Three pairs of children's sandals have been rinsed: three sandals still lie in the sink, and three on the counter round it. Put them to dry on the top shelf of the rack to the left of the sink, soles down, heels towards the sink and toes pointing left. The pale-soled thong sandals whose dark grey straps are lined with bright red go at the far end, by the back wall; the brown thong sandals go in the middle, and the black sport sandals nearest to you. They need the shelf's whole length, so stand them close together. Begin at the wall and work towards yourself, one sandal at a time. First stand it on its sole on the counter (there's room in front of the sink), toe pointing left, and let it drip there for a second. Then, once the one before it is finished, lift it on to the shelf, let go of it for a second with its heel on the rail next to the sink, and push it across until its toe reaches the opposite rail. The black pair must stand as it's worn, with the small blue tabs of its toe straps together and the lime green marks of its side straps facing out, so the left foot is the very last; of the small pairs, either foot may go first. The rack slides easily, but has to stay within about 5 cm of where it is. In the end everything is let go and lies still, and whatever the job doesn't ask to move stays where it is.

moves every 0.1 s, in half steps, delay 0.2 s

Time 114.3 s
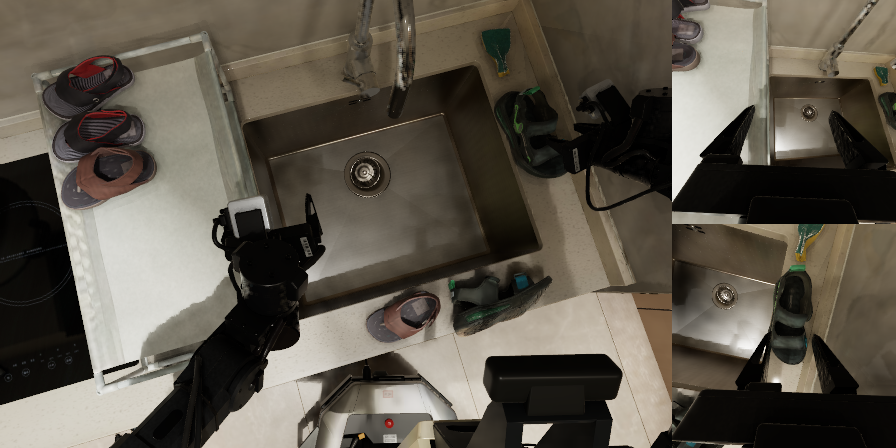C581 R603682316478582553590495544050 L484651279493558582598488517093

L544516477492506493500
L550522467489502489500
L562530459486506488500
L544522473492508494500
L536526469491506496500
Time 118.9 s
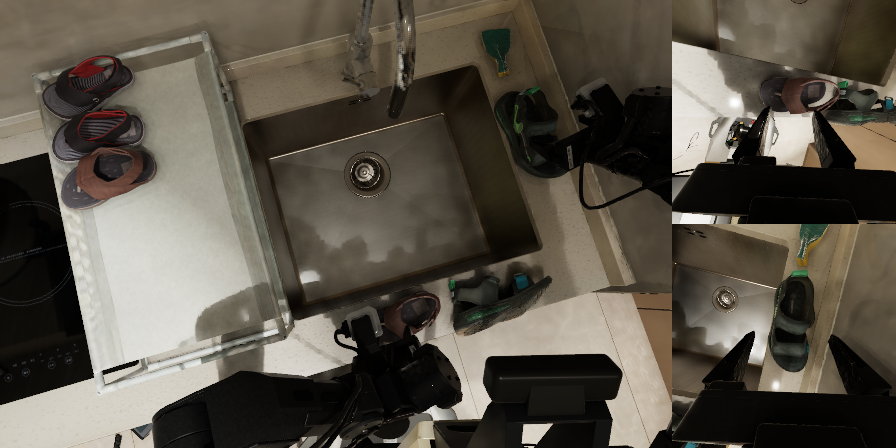C581 R601685319477580555590496544094 L529692232519588543586464536050

R494530519 L500528504
R494524515 L500524504
R496518516 L500520506
R495516513 L500520506
R496516509 L500518504
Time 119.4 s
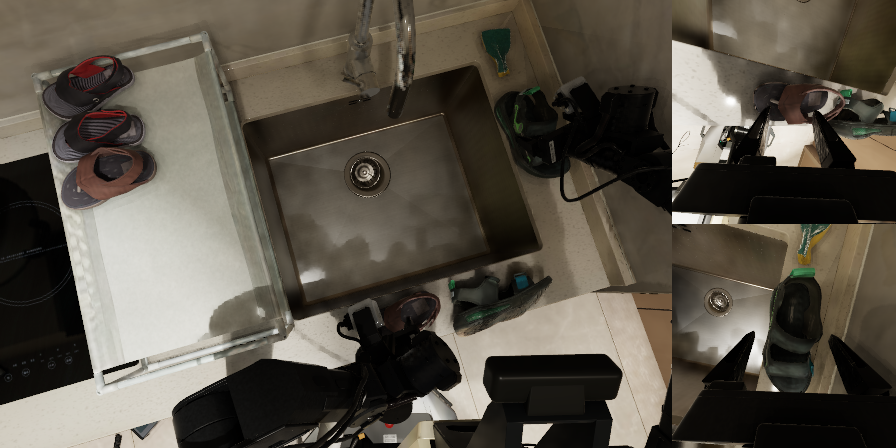C581 R600694324477580555590495544094 L531697235518589543584464540050

R494516508 L500516504
R494514508 L498516504
R495514507 L498516504
R498510506 L498514504
R499506502 L497508501
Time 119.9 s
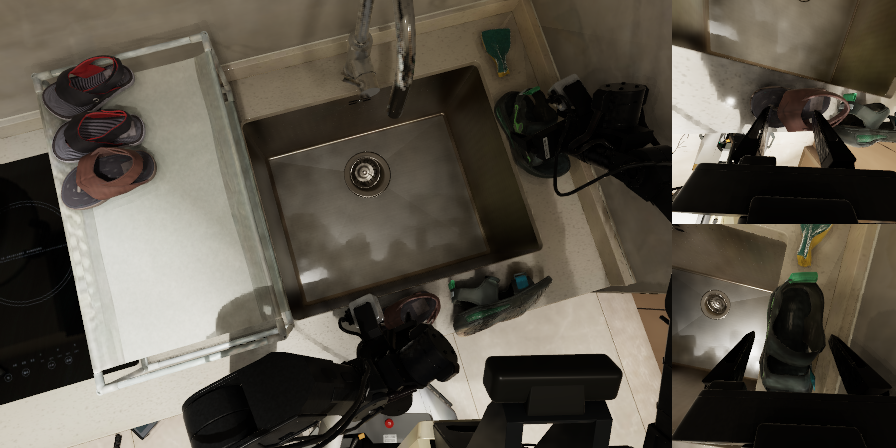C581 R599697327477580556590495544094 L531700236518589543584464540050

L498504499
hold
hold
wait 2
R498500499500500500460 L498502499500500500460
R500500500500500500460 L498500499500500500460
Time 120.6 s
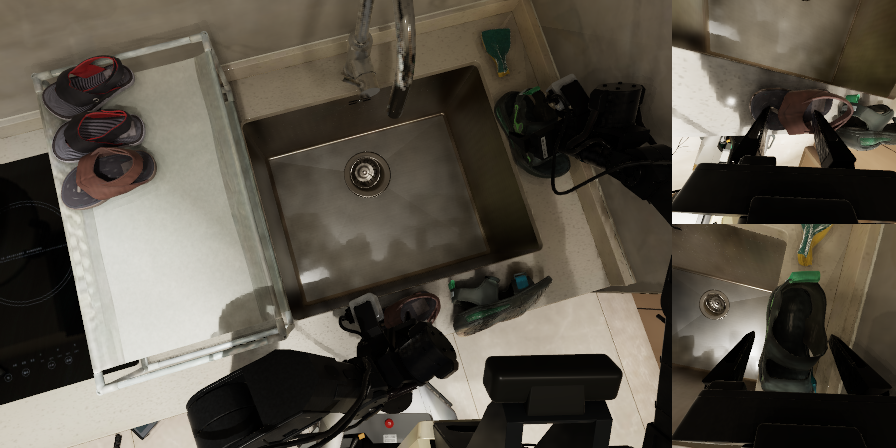C581 R599698327477580555590495544094 L531701236517589543585464540050

R500500500500500500460 L500498500500500500465
R500500500500500500460 L499498502500500500469
R500500500500500500460 L500498500500500500469
R502500501500500500460 L500498500500500500470
L500482500
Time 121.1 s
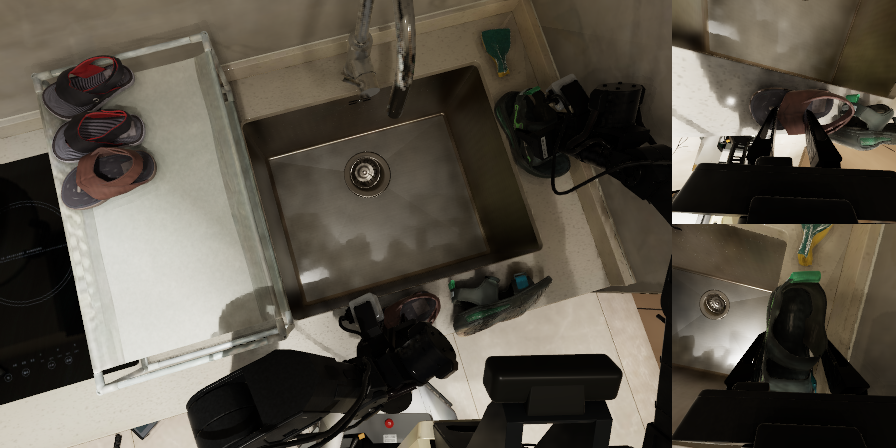C581 R599698327477580555590495544065 L531701236518589543584464540031

L501464498
R500486500 L497444507
R500470500 L498430521502500494490
R500464500 L486426533501502492490
R498460504 L477426540501502492490
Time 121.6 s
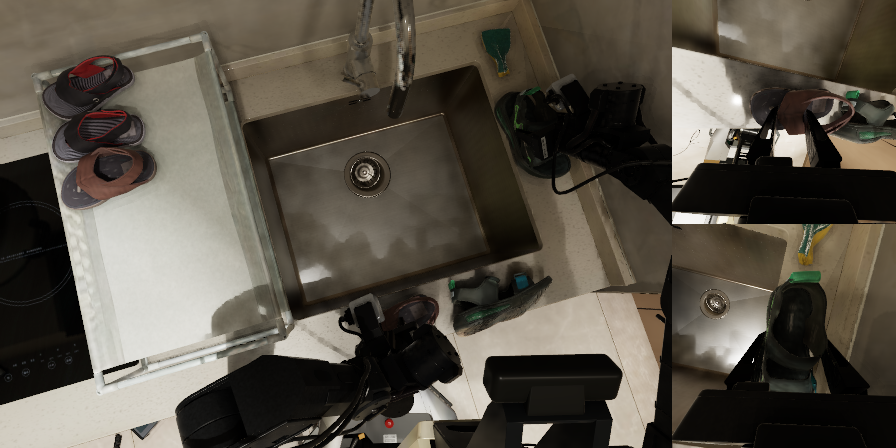C581 R599698326477581554590496544064 L529696236515590540587468538031

R497460503 L471428544501500492490
R493458495504502502490 L468432547501502492490
R490460487502504501490 L462434549503502493490
R488460482 L460434551503500493490
R490472487 L475454535503498493490
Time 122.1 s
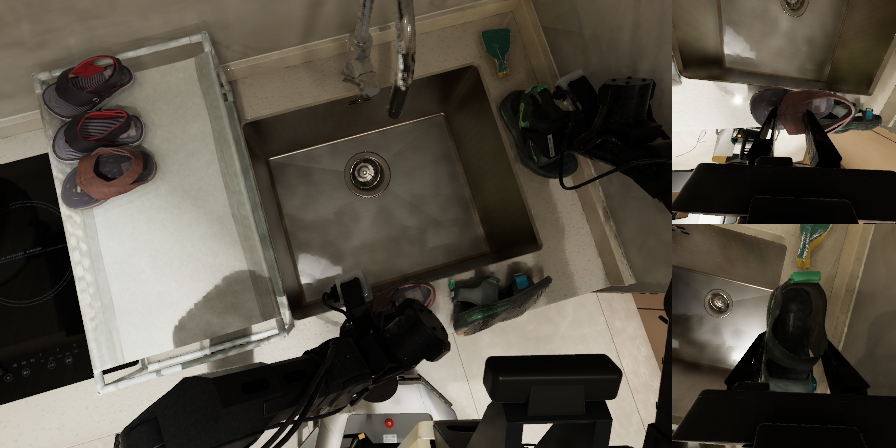C581 R599692325478581554590496543064 L523682243520590538588467534031

R495476485499502502490 L473454534503500493490
R500476478 L466450536502504494490
R499474471499502502490 L457440547502502494490
R499476482 L473456534504498495490
R501476483502502501490 L469458535504498495490
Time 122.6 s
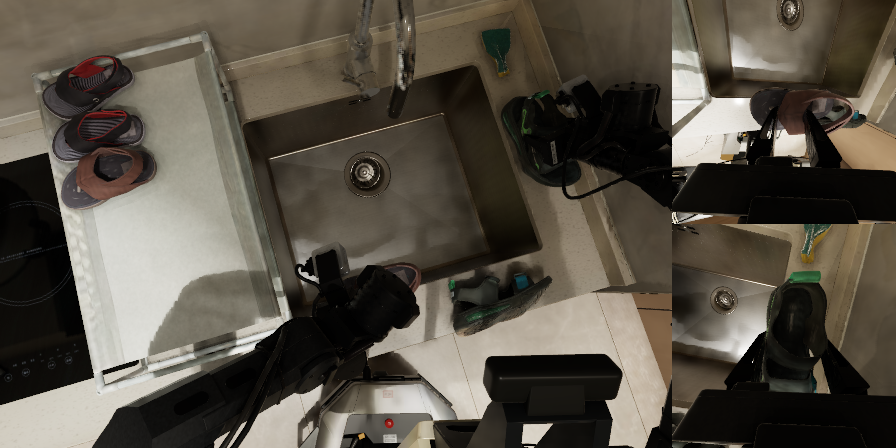C581 R598689320479583552591497542064 L515672251524590536589465530031

R503480477500504500490 L462454534502504494490
R504480469 L451444545506500496490
R501480481 L469458533506498496490
R504480480502502501490 L468460530506500496490
R506484474500504500490 L459458533504504495490
